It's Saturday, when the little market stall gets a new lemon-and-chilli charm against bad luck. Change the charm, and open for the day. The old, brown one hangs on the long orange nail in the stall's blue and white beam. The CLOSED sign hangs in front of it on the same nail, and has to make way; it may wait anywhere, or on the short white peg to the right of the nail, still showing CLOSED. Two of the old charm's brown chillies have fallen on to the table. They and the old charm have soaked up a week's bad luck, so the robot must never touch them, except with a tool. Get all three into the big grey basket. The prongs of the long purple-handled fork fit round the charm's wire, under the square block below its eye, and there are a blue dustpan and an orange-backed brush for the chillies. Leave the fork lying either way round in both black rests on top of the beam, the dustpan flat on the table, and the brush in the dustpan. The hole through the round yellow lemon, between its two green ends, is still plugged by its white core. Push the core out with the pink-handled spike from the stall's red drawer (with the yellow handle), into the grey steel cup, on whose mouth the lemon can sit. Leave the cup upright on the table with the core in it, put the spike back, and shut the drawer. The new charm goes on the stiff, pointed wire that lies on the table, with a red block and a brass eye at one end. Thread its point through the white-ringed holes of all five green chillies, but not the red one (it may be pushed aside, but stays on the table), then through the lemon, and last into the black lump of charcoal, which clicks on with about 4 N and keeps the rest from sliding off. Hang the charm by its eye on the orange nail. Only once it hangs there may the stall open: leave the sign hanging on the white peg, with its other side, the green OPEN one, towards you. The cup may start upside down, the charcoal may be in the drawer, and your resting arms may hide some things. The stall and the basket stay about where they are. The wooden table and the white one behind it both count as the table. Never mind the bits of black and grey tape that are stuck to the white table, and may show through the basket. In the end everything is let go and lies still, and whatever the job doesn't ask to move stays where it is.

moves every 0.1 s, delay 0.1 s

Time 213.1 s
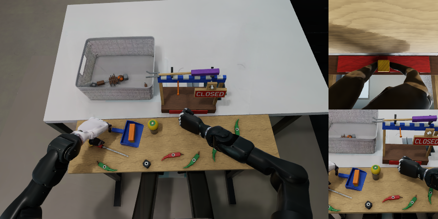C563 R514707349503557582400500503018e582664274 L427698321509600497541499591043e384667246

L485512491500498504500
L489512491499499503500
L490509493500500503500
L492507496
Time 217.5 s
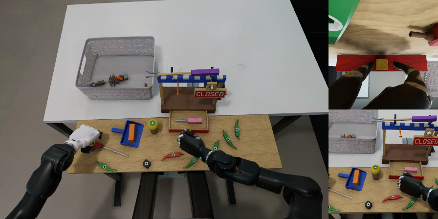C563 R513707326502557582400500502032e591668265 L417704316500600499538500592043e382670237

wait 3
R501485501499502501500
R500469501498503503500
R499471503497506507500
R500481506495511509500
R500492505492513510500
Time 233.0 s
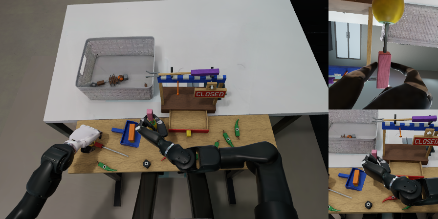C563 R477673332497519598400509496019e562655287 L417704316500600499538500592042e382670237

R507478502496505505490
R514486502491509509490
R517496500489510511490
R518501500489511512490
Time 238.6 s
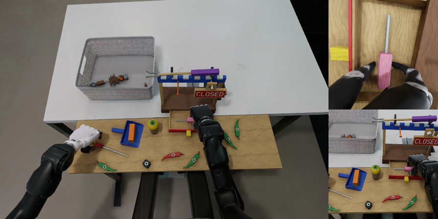C563 R518708342482598509493490599027e542688259 L417704316500600499538500592042e382670237

R503464494505493499507
R505465489509486498507
R512482482509484496509
R516496478508484496507
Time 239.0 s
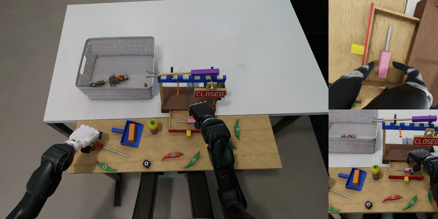C563 R517695338480597513480483596032e545688260 L417704316500600499538500592042e382670237

R516505476507485496508
R517509475507485495507
R515512474506484495506e553503479
R516514474506484494500e559498479
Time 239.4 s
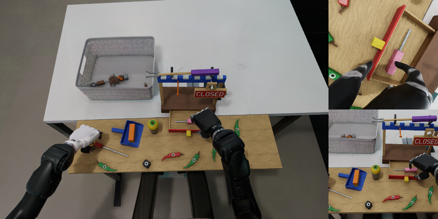C563 R519695328479596519456474586038e557692252 L417704316500600499538500592042e382670237

R520524480505488493500
R516531484503491494500
R509529493500495497500e526495489
R505523502e522492500
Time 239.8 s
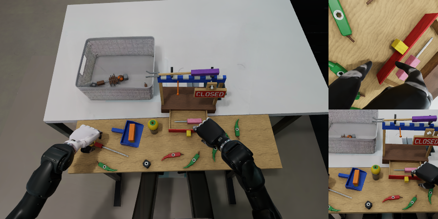C563 R523703321481595523441470575039e572692245 L417704316500600499538500592042e382670237

R508512510
R505501515
R502497523
R502497529e508483527
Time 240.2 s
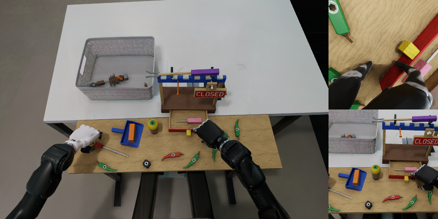C563 R524708324482596521441472575039e577689247 L417704316500600499538500592042e382670237

R502497534e508479532
R505497535
R506497527
R504497522
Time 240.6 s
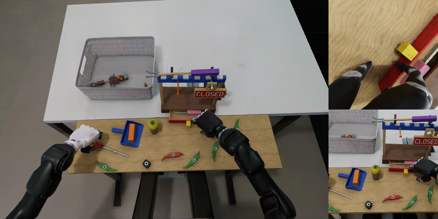C563 R524708335481596521440472575039e578684256 L417704316500600499538500592042e382670237

R502497520e503485519
R502497519e505483519
R504497516
R504497514
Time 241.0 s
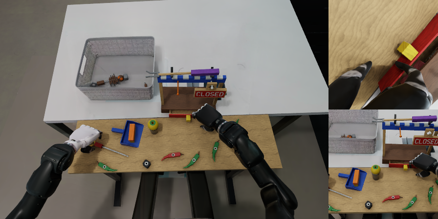C563 R524708341481596521440472575039e578680261 L417704316500600499538500592042e382670237

R503497512
R503497511
R502497511e504489511
R502498511e504487511
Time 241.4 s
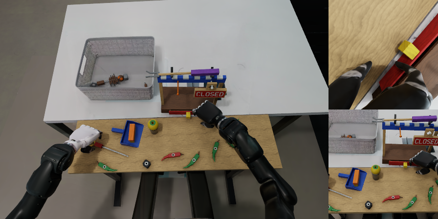C563 R525708345481596521440472575039e578677264 L417704316500600499538500592042e382670237

R503497509
R504497507
R505498506
R504498506
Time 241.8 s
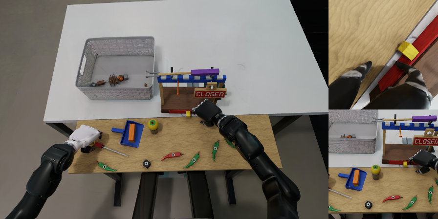C563 R525708346481596521439472574039e579675266 L417704316500600499538500592042e382670237

R504498506
R504498506
R505498506
R504498506
R504498506
R504498506
R505498506
R504498506
R504498506
R504498506
R501491493502501498500 L499509500500500501500
R498484480503499498500 L499518500
R493481470503497499500 L500524499
R486492474505493498500 L501517498
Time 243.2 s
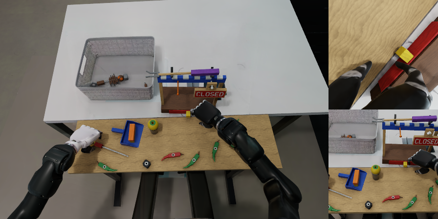C563 R523704341482596523438471573040e580676264 L417708317500600500538500593042e383671237

R476498480509488497500 L501508498
R480500487507490498500
R477500486506489499500
R472500485509487497500
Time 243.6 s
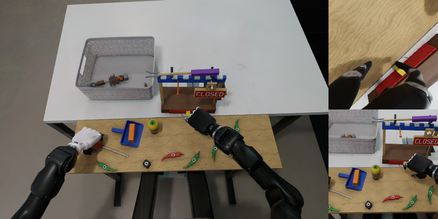C563 R516702334482594530429466562040e582678261 L417711316500600499538501593042e383672236

R477500488507490498500e500497504
R475500487506489499500e500496506 L500500501500500501460
R472499487509487497500 L500500501500500500460
R479496492508490498500 L501500500500500500490
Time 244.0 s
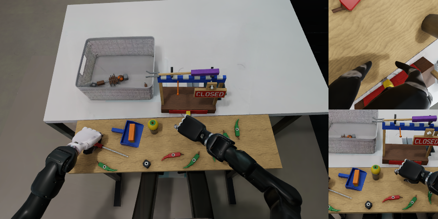C563 R506704328479591536419463546040e581678261 L417711316499600500538501592015e384672236

R476497489507489498500 L500500500500500500490
R471497487510487497500 L500499500500500500490
R475496489508490498500e497492511
R474496488507489499500e496491513
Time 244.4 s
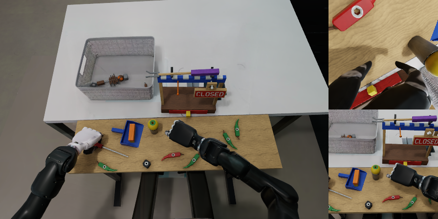C563 R496704324476587543412462529040e578678263 L417711316499600500538501592015e384672236

R471495489510486497500
R479496493508490498500
R475497490508490498500
R471498488510487497500
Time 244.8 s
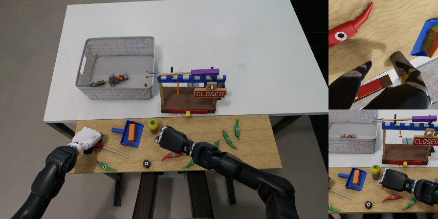C563 R487703319471582549409461511040e576676267 L417711316499600500538501592015e384672236

R476498489506490498500e491490515
R476497490507490498500e490488517
R471496490511487497500
R479496494508490498500
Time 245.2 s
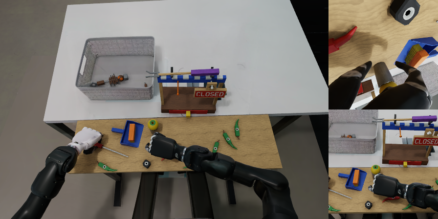C563 R477703314466578552407464492040e572675271 L417711316499600500538501592015e384672236

R475496490508489498500
R470497488510487497500
R477498491507490498500e485489515
R474496490508489498500e482487516
